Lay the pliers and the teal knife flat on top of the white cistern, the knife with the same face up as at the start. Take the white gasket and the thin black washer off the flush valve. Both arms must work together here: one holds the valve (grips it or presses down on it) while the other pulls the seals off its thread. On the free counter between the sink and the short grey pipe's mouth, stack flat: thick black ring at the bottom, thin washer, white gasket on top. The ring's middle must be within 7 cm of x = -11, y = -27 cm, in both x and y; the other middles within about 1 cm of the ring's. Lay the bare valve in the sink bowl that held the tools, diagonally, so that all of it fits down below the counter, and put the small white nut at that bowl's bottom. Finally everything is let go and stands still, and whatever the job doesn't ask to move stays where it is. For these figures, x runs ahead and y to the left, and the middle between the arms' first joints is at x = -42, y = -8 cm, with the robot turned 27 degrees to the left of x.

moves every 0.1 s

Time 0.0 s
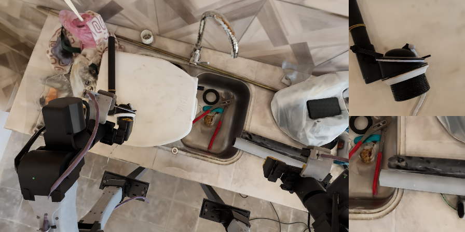C582 R583635233510588547597501477094 L454634267514587547596500473094

R498508505499501500500 L498503504499499501495
R495516509499502500500 L497505508499497501495
R491531520498505501488 L494511516497494503486
R487541526497507501488 L491514522497492504488
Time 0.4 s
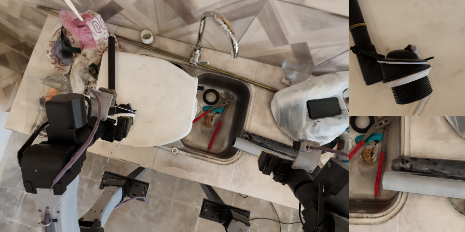C582 R581643238509589546597502477085 L453636269512588545597500475082

R486548528496510501485 L488517527496490505485
R487552529495511501490 L487517528496489505490
R488553529495512500487 L486516529497488506488
R488553529495513500491 L486513530498488506492
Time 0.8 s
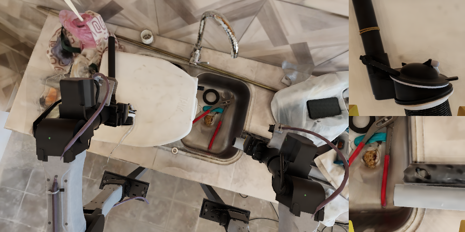C582 R575661248510591540596502471067 L450644278504592538599503483064

R488552529495513500487 L486510530500488506492
R489552530496513500490 L486508531501488506495
R488553529496512500488 L486507531501489506500
R488553528496512500492 L486507531501489506500
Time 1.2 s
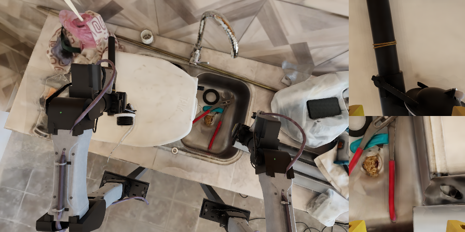C582 R569679259513593534592502462050 L446651286495594533599508492059

R488554527496511500490 L486506531502489506500
R489555527497510499493 L487505530502490506500
R490556525497509499494 L488502526502491505500
R490557523497508499500 L489501523503492505500
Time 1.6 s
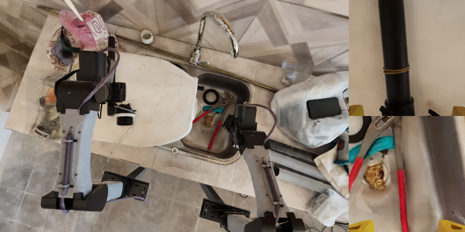C582 R565699269514594530589501454040 L444656293488595530599513499059

R491558521497508498500 L492498517504494504500
R491558522498507498500 L493496514504495503500
R492554522499506498500 L495493511504496502500
R493548524501505498500 L496492510504497502500
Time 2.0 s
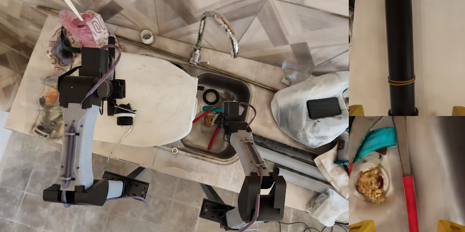C582 R562721272516596522586497450040 L442657295485594529599515502059

R494535526503504498500 L497492508504498501500
R495525526504503498500 L497492507504498501500
R497514523504503498500 L497493507504498501500
R498507521504502497500 L497493507504498501500
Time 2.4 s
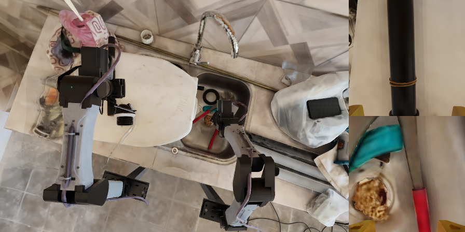C582 R560732275517596520585497447040 L442656296484594530599515503059

R499500518505502497500 L497494506503498501500
R499496517505501498500 L498496504
R499495515505501498500 L499499503
R500494515504500498500 L499500501
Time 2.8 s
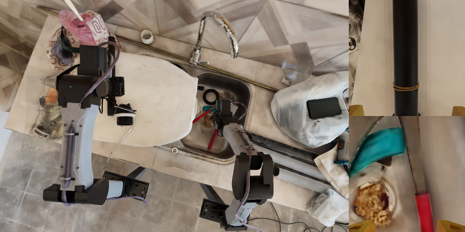C582 R560733276517596521584497446040 L442655297483593532599516505059

R500495514504500498500
R500495514504500498500
R499496511503500498500
R499498507
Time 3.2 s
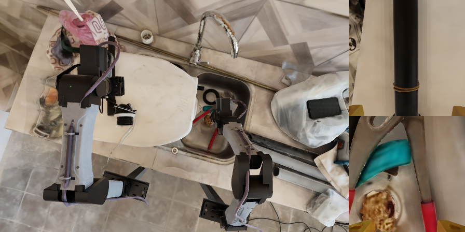C582 R560732279518595524584497446040 L442655297483593532599516505059

R500499503
hold
hold
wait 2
R507513497500496499500 L496512509
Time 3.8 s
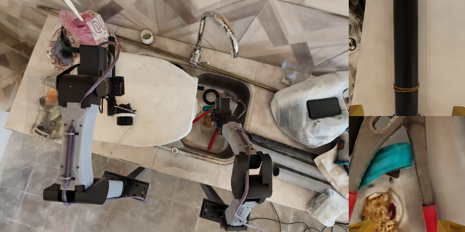C582 R560732280519595526584498446040 L442655298483593533599516505059

R514526495500492498500 L492523518
R515531487497490498500 L491527517
R516537477493491498500 L493533509495500500500
R512535479493492499500 L496534505495501500500
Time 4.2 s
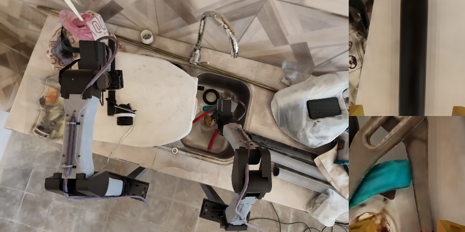C582 R564739282520593531588497452040 L439660305482592535598516508059

R508530483494493499500 L497532503495501500500
R505524484494494500500 L497528499495501500500
R504521485495496501500 L498525497495501500500
R504519487496497501500 L499523496496502500500
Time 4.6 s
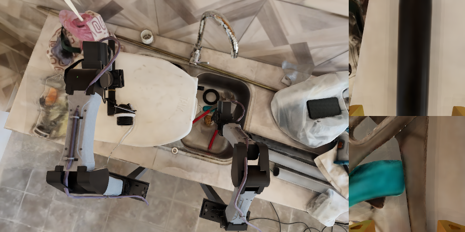C582 R565745282520593530589495455040 L438666308482592535598516509059

R503519487496498502500 L500522495495502500500
R502518487495498502500 L500522494495502499500
R502516488496498502500 L499521495495502499500
R502514491497498502500 L499522495496502499500
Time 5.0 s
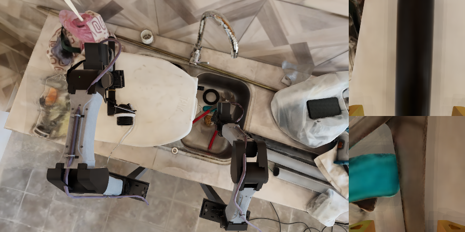C582 R565749280520594529590494456040 L437669308482592535598516509059

R502513494498498502500 L501522494496502499500
R502510493497498502500 L502519493495502499500
R502507494498499502500 L502515493495502499500
R502503496 L502513493496502499500
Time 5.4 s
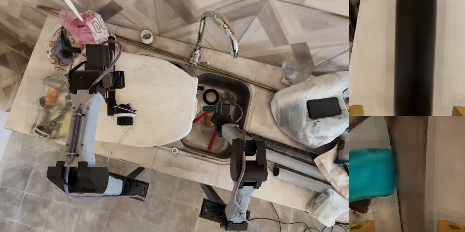C582 R565752280520594528590494456040 L437671308482592535598516509059

R502502496 L502512493496502499500
R502502496 L502512493496502499500
R502502496 L502512493496502499500
R501502496 L502509495497502499500
R499502496 L502505497
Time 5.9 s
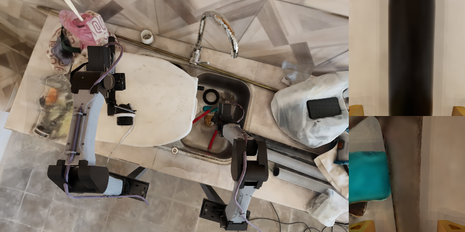C582 R566752280519594528590495456040 L437674307482593532598516507058

R499502496 L501502499
R499501496
R500501496
R500501496
R500501497
R500501497
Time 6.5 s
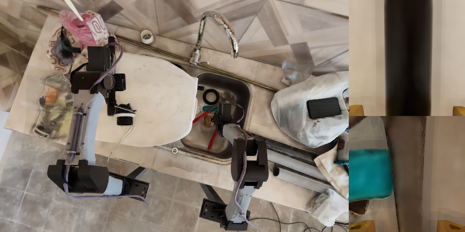C582 R566752280518594528590496457040 L437674307483593532599516506058

R500501497499500500460 L500500500500499500460
R500501497499500500460 L500500500500499500460
R500500498499500500486 L500500500500499500464
R499501498499499500487 L500500500500500500474
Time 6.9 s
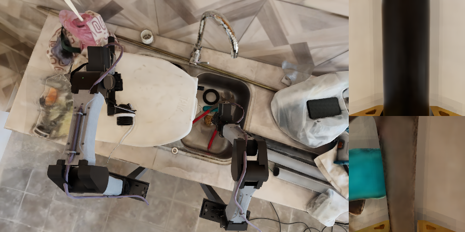C582 R566752279519594528590495457014 L437674307483593532599516506027

R498501498499499500487 L500500500500500500474
R498501498 L500500500500500500474
R497496499500498502490 L500494499
R496491499500497503490 L499488499500499500490
R491481500502494506490 L497479496499495500490
R485471503504491510490 L494468494500492499490
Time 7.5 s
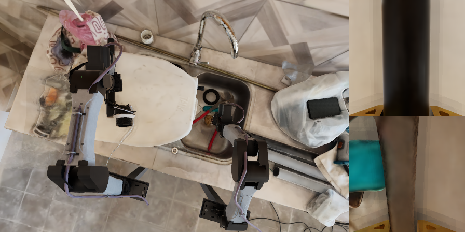C582 R566752277516595527591496459014 L437672304483595528599516507027

R476461508506488515490 L488468490501485499490
R469453514508486517490 L483469489502480498490
R465448520511485519490 L480474485502477498490
R462444521512485520490 L479476485503476498490
